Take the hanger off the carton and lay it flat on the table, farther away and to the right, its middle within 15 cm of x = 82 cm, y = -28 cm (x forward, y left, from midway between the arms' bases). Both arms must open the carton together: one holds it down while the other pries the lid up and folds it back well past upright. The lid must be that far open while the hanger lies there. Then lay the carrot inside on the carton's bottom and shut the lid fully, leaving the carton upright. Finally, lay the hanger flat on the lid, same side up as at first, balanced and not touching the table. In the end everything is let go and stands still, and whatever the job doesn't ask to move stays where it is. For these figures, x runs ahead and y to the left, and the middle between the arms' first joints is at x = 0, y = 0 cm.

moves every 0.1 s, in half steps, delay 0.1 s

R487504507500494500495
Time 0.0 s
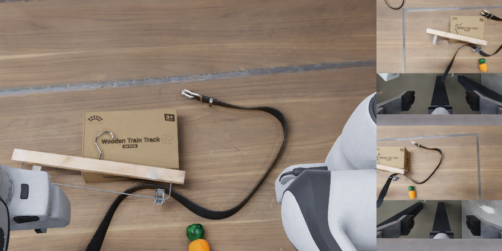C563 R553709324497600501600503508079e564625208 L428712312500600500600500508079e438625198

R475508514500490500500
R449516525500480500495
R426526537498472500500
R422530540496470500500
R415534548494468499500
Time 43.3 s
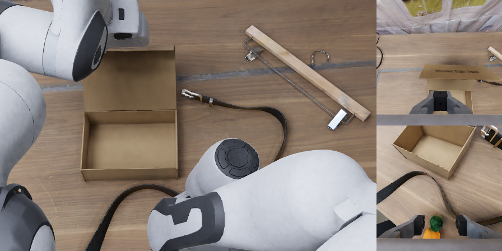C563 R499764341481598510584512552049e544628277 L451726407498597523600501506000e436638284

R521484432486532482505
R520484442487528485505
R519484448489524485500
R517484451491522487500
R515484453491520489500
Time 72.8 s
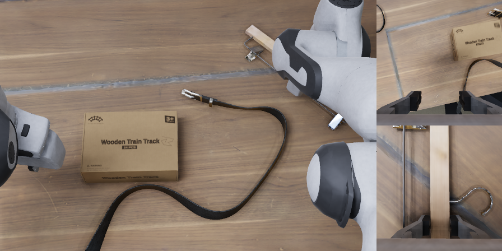C563 R570785429500600500569501572026e565683321 L417735350500600500599500486058e433621251

R498494496498500500486
R498496496500500500486
R498486496
R498478496
R498454496
R498430496
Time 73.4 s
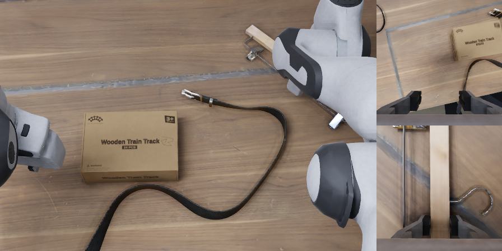C563 R570785429500600499569501572026e565682321 L417735350500600500599500486058e433621251

R499412494
R499402490
R497416486
R498436482
R498462478
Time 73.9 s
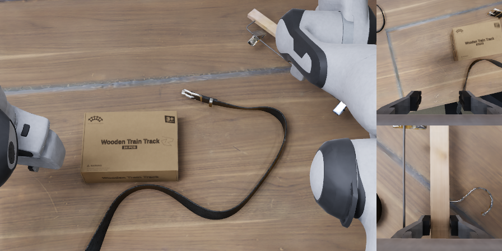C563 R570771431500600500569500572026e565677320 L417735350500600500599500486058e433621251

R496482478
R498492478
R498494480
R498492482
R498490484
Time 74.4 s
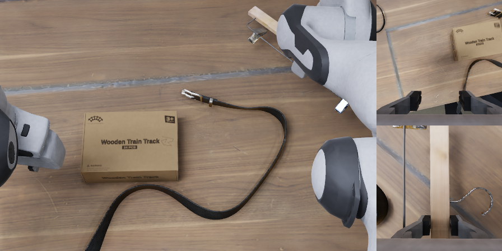C563 R570769431500600500569500572026e565674319 L417735350500600500599500486058e433621251

R497492486
R497494488
R497500490
R499504494
R500506498
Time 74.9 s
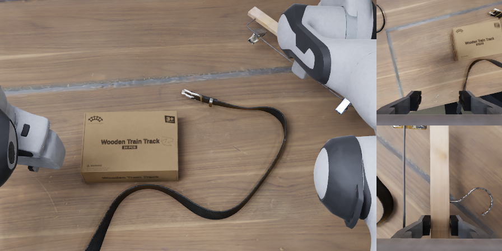C563 R570767428499600499569501572026e565671318 L417735350500600500599500486058e433621251

R502506502
R502502504
R501500506
R501500506
R501500506
R501500506
R501500506
R501500506
R488492499500502498490
R477486492500504498490
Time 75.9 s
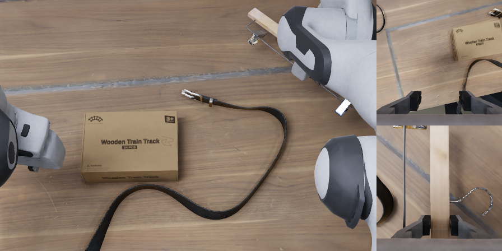C563 R570768428499600499569501572026e565670317 L417735350500600500599500486058e433621251

R446466474498510498490
R420448458498516498490
R405438442498518498490
R404438434498516496490
R413442429498516496490
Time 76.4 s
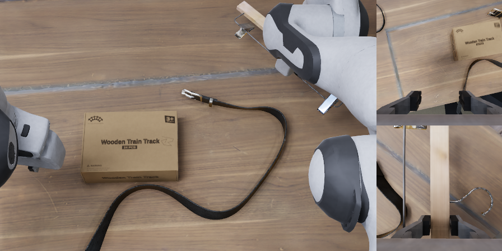C563 R559762426498600500573501568026e562666315 L417736350500600500599500486058e433621251

R446462442498512496490
R449474443498514496490
R446484442498514498490
R434488439498516498490
R420490436498516498490
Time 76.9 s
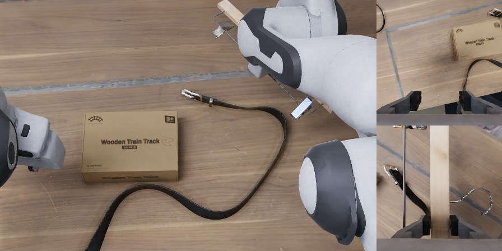C563 R546755419499600499578501563026e556656310 L417736350500600500599500486058e433621251

R412490433500516498490
R412490431500518498490
R441492444500514498490
R443492444498514498490
R443492446500514498490
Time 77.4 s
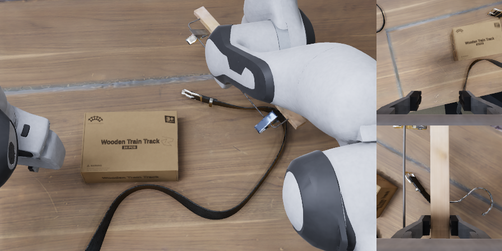C563 R530754411499600499582501557026e550650306 L417736350500600500599500486058e433621251

R433494443500516498490
R447494450500514498490
R441494448500514498490
R439492446500514498490
R430492441500516498490
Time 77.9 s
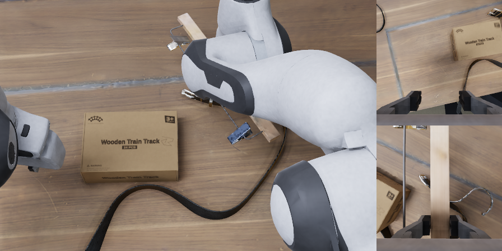C563 R518753404499600499586501551026e546647302 L417736350500600500599500486058e433621251

R447494450500514498490
R443494448500514498490
R441494448500514498490
R433494445500516498490
R448494453500514498490
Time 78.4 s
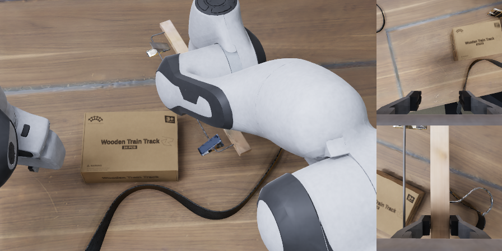C563 R503753397499600499589502545026e541645299 L417736350500600500599500486058e433621251

R445494450500514498490
R443496450500516498490
R433498445502516498490
R450498455502514498490
R446502452502514498490
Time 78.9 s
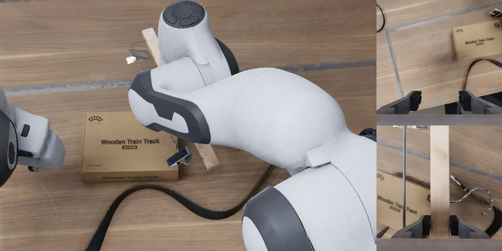C563 R490753390499600499592502539026e536644297 L417736350500600500599500486058e433621251

R445504452500514498490
R437506447500516498490
R452504457500512498490
R446508456500514498490
R444512456502514498490
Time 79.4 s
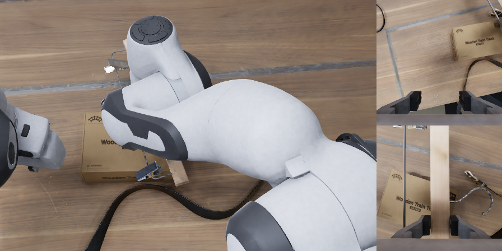C563 R479754383499600499594502533026e532644294 L417736350500600500599500486058e433621251

R436516453502516498490
R436530455502514496490
R442544458500514496490
R464558474500510496490
R485566488502508498490
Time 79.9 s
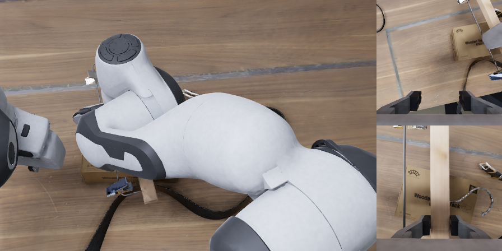C563 R466757374499600498596502527026e527646293 L417736350500600500599500486058e433621251

R500562502502506498490
R505554507502506498490
R506540505502504496490
R505528507
R505518507
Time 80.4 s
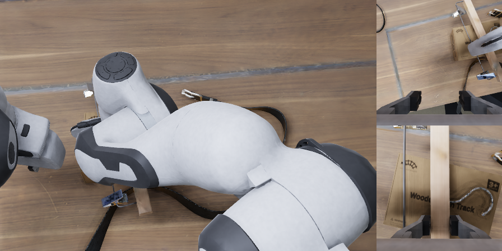C563 R465766374499600498597502526026e525649295 L417735350500600500599500486058e433621251

R503512508502504496490
R503510508502504496520
R503508508502504496520
R503508508502506496518
R505510507502506496500
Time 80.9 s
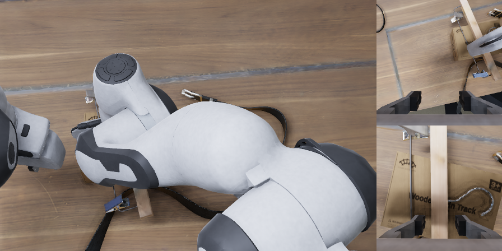C563 R465766374499600499597502526046e525650295 L417735350500600500599500486058e433621251

R504512504
R502510502
R498508500
R498504500
hold
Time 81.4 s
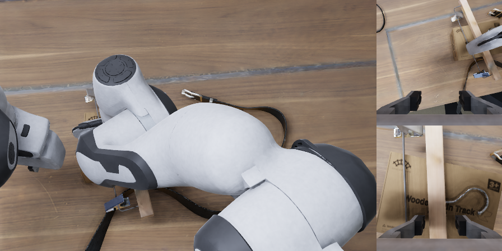C563 R466767374500600500597500524046e524650295 L417735350500600500599500486058e433621251

R500488502
R502476502
R502450500
R506426497
R527406487
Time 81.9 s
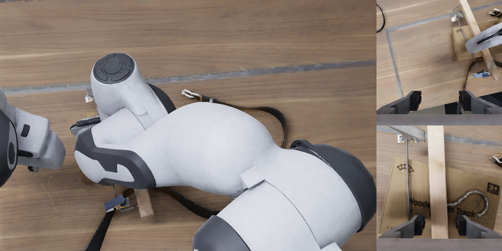C563 R465766376500600501597500524046e524650295 L417735350500600500599500486058e433621251

R546392481
R579394470
R609400459
R634410449494496501500
R647414442494494501500
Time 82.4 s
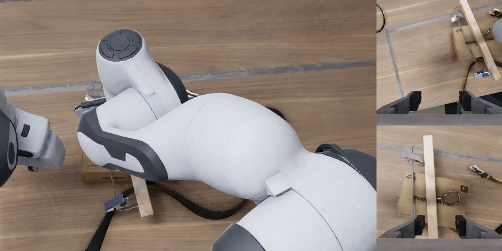C563 R472750377501600502598499522046e529641289 L417735350500600500599500486058e433621251

R643418438494494501500
R635422437494496501500
R605436440494496503500
R580450444494496503500
R549470453494496503500
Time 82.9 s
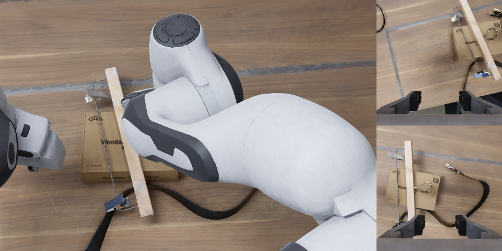C563 R494736373502600502598498522046e541630279 L417735350500600500599500486058e433621251

R528486459493496505500
R518494466493494505500
R513498471493494505500
R513496473495496506500
R511496473495496506500
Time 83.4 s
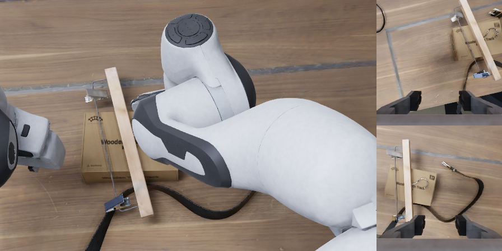C563 R498734371502600501597498523046e543627275 L417735350500600500599500486058e433621251

R511494475495498506500
R506492481
R501492488
R499496494
hold
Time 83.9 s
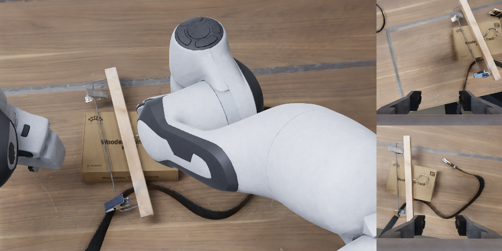C563 R499733367499600500597501524046e545626273 L417735350500600500599500486058e433621251

R498504502
R498504504
R497504506
R497504506
R497504506
R497504506
R497504506
R497504506
R497504506
R497502506
R497500506
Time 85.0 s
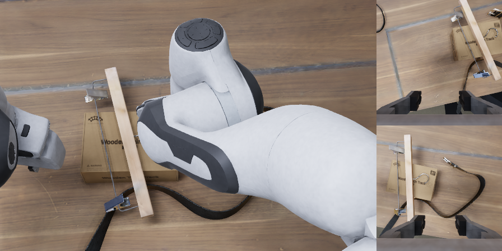C563 R499734367500600499597501524046e545626273 L417735350500600500599500486058e433621251

R497500506
R500498504
hold
hold
hold
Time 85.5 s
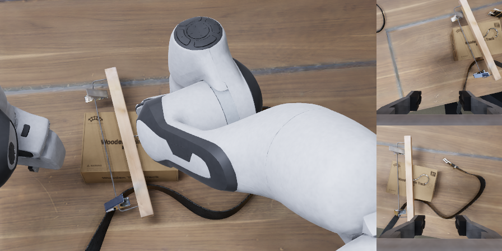C563 R499734368499600499597501524046e545626273 L417735350500600500599500486058e433621251

hold
hold
hold
hold
hold
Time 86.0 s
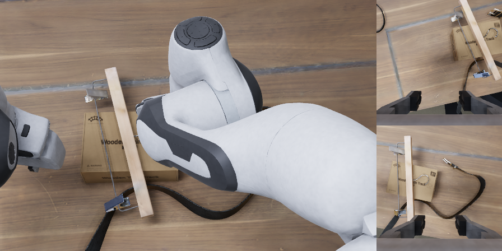C563 R499734368499600500597501524046e545626273 L417735350500600500599500486058e433621251

done
